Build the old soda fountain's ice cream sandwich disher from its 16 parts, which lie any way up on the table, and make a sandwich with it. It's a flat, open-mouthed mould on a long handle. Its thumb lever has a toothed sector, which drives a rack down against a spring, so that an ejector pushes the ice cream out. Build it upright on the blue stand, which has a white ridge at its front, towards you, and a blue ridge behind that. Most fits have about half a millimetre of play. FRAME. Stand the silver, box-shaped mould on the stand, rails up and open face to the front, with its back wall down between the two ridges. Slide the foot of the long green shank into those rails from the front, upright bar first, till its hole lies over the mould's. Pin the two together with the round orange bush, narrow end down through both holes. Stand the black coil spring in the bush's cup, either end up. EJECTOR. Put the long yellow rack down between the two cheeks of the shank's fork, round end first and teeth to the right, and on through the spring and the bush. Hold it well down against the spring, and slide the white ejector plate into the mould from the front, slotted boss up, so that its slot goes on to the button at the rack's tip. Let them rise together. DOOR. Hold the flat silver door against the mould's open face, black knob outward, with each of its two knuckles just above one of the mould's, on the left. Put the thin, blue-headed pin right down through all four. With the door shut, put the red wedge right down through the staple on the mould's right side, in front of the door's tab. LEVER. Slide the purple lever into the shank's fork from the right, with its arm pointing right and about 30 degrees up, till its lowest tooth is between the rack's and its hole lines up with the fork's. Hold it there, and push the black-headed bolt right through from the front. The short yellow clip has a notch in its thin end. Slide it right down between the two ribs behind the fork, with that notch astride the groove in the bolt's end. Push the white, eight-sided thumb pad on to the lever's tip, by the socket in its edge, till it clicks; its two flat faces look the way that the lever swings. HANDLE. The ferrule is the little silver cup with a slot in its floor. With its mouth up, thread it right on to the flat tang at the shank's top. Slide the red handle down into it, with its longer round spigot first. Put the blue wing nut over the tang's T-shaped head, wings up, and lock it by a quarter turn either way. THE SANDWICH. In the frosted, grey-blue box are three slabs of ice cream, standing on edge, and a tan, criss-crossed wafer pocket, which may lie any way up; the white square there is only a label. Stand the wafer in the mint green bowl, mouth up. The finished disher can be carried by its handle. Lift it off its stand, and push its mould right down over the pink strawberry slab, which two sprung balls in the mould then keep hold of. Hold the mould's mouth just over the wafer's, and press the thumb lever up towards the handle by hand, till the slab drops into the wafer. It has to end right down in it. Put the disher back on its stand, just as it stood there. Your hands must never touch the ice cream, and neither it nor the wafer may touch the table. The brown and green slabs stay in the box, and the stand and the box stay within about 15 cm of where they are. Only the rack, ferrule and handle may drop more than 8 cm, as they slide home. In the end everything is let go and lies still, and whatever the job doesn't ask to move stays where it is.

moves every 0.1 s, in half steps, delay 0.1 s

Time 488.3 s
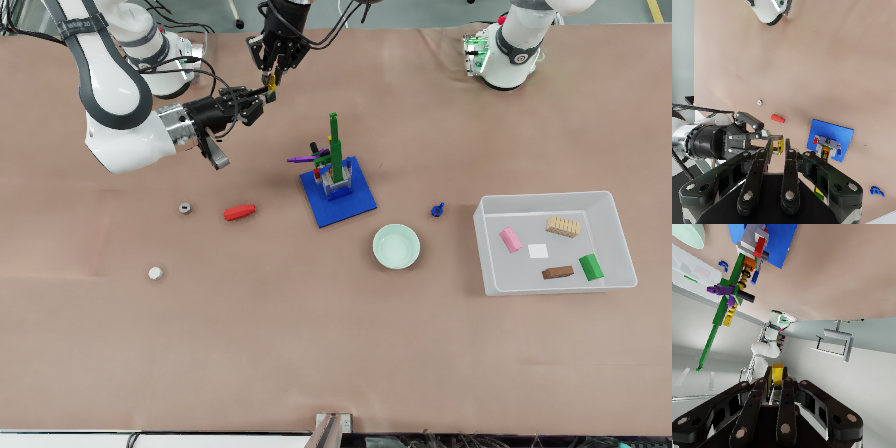C569 R456676393581521555441532574017e364590444 L457673395466589470578545544006e588591458

L499494502500500500494
L499494502500500500495
L499494502500500500495
L499494502
L499494502
L499494502
L499494502
L499494502
L499494502
L499494502
L500494500
L500494500
L498494499
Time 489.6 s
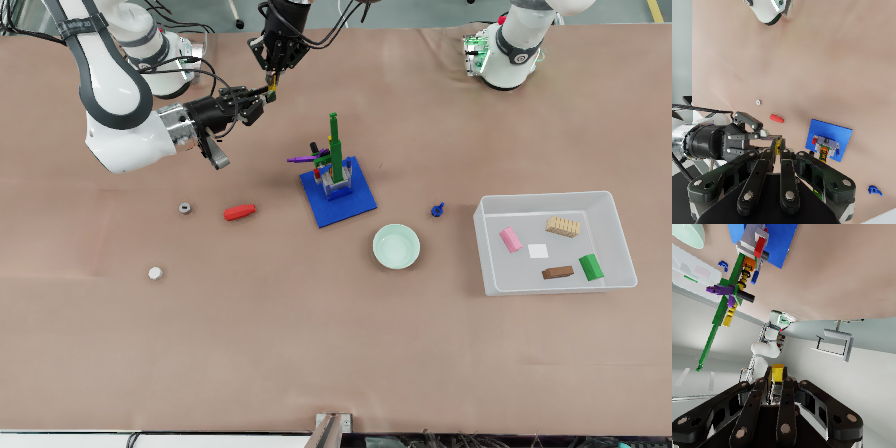C569 R456675393581521555441532574017e364590444 L457673395467589470578544544005e588591458

L498494499
L498494499
L498494499
L498494499
L498494499
L498494499
L498496499
R501502498500500500514 L498496499
R501502498500500500512 L498496499
R501502498500500500512 L498496499
R501502498500500500505
L503512499
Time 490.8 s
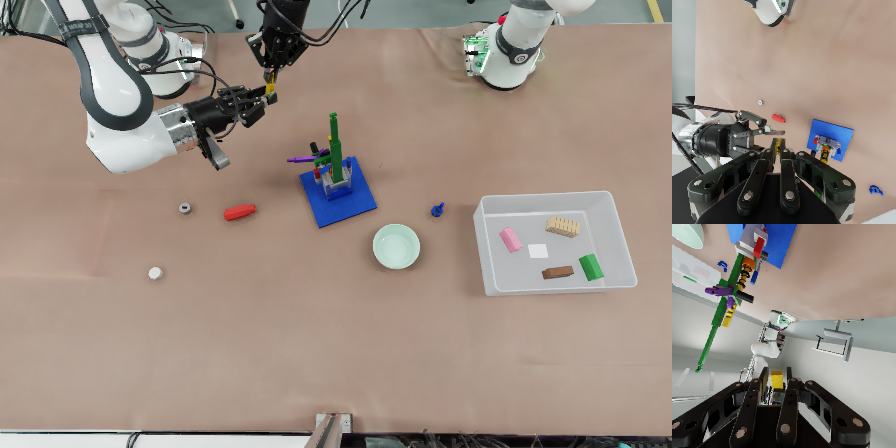C569 R456676393581521555441531574029e365590444 L457670395465589469577546544005e589591458

R501496498 L504518500
R501494498 L503518499
R501494498 L503518499
R501494498 L501516498
R500496500 L501516498
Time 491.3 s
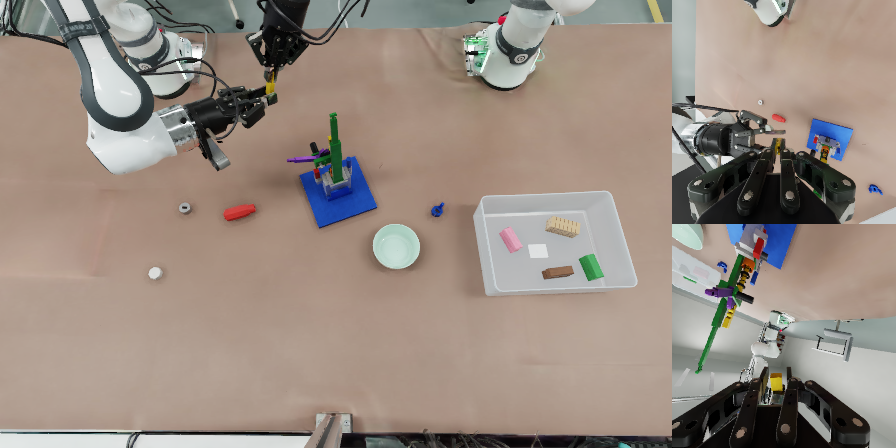C569 R456676393581521555441531574029e365590443 L457670395466589469578545544004e589591458

L501516498
L501516498
L501516498
L501514498
L499512497
L497508498
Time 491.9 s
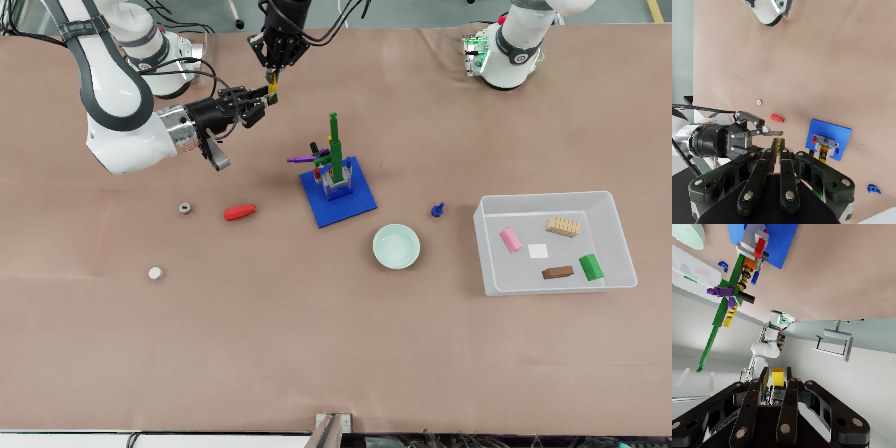C569 R456676393581521555441532574029e365590443 L458672396466589470578544544004e589591458

L495504497
L495502497
L495502497
R490496497 L495502497
R483494490 L495502497
R476492486 L495502497
R470490484 L494500499
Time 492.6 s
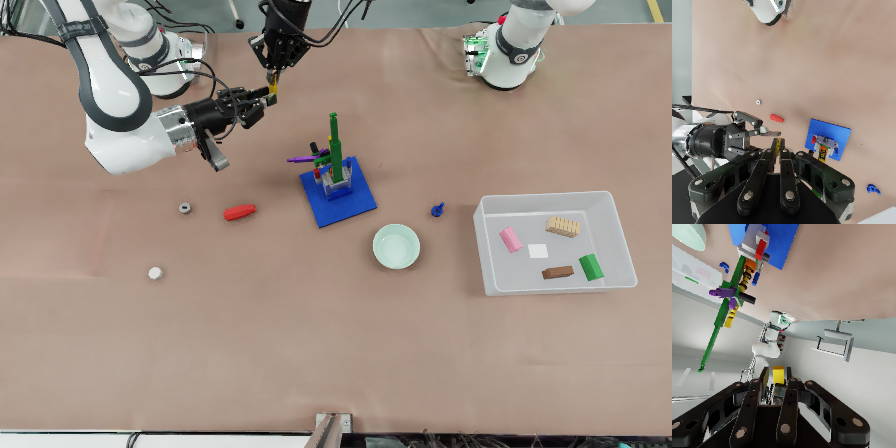C569 R455676391581521554442532575029e364590443 L458672396467589470578544544004e589591458

R458486480 L494500499
R449486477 L496500500
R440486472
R437488470
R454494480501494503500
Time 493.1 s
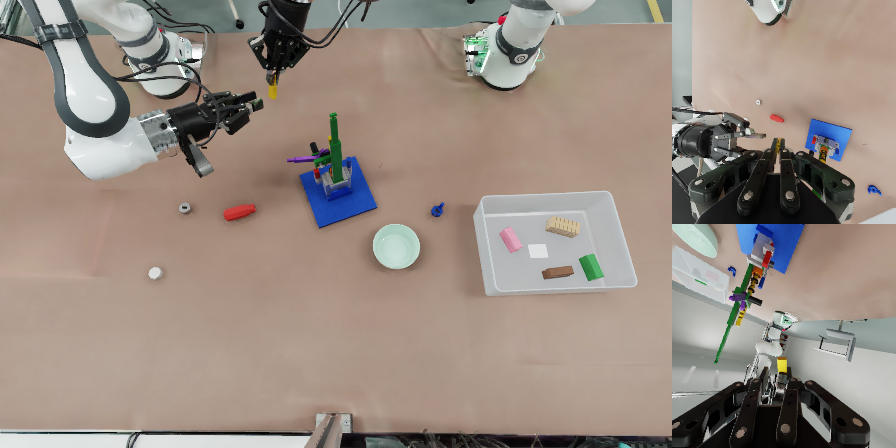C569 R449673387582520553443533576029e363590443 L458672395466589470578544544004e589591458

R473500491501494503500
R488506500502492504500
R494510506502492504500
R494510506502492504500
R495512504502492504500
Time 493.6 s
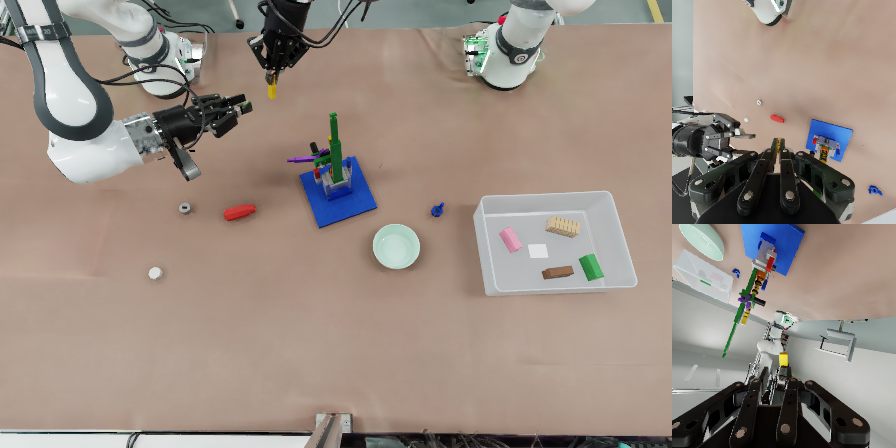C569 R445671384583519553444533576029e362590442 L457672395466589470578545544004e589591458

R495512504502492504500
R495512504502492504500
R495512504502492504500
R495512504502492504500
R496510502502494504500
R498506499
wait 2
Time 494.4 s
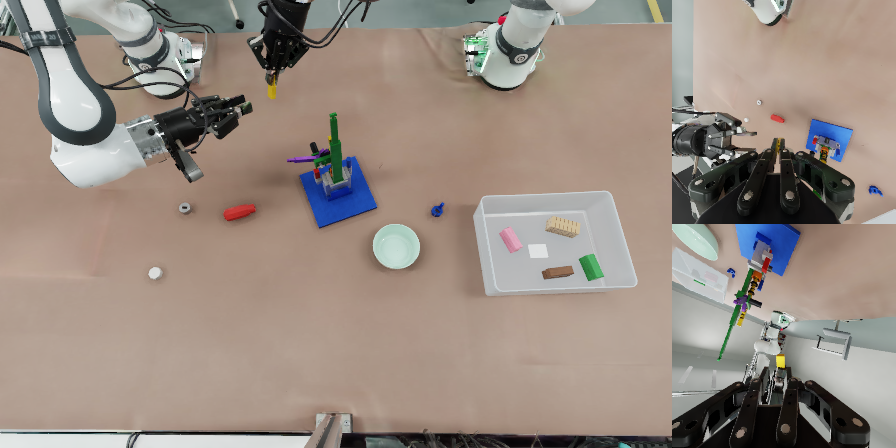C569 R444673384581520555441532574029e363591441 L457672396466589470578545544004e589591458

hold
hold
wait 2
R501504505501502491500
R503512506501502482500
R507526511499506462506
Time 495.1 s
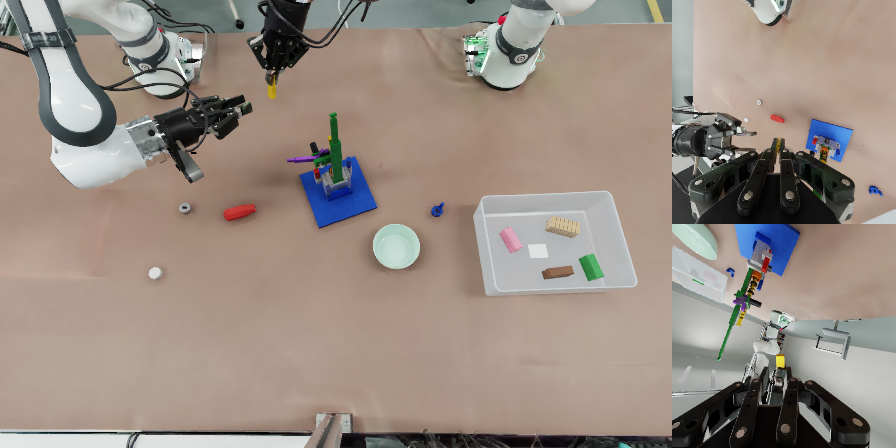C569 R444673385580519556441532574029e364592438 L457672396466589470578545544004e589591458

R513538513500512444506
R519546511501522431510
R519550507500530426500
R518548501499538430505
R516540500497542433500
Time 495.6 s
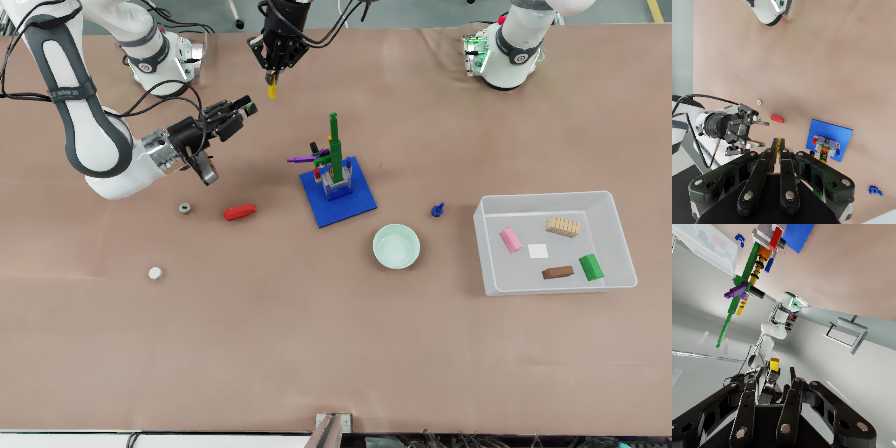C569 R446680389586488550462551577039e368598428 L457672396466589470578545544004e589591458

R515530497496542444500
R514522496496542451500
R510514494496538463500
R509510493497536470500
R507504492499530478500 L501500498501500503497
